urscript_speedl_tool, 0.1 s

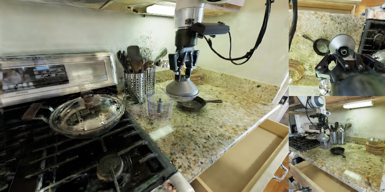R 150 147 445, 5 100 -3, -83 2 -55, 56. Camera 355, 0 46 89, 100 1 0

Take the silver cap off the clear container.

speedl(in_tool([0.151, -0.088, 0.060, 0.03, 0.02, 0.14]), a=5)
rq_move(210)
